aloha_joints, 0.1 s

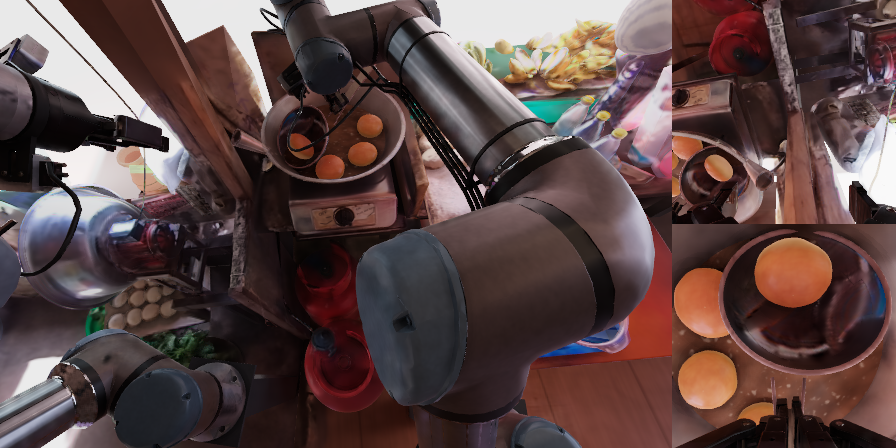R joints 115 -58 61 -104 -103 74, 664 82 265, 26 -14 -96, 75 65 11, 6. L joints 71 -127 112 -103 -82 -16, 373 355 427, 50 -3 -87, 1 100 -3, 88. Camera 85 -12 759, 46 10 -88, 11 -99 -5
[1.242, -2.212, 1.949, -1.799, -1.436, -0.285, 1.00, 2.001, -1.008, 1.071, -1.823, -1.796, 1.296, 0.07]

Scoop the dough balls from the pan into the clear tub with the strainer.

[1.242, -2.212, 1.949, -1.799, -1.436, -0.285, 1.00, 2.016, -1.022, 1.036, -1.790, -1.824, 1.305, 0.00]
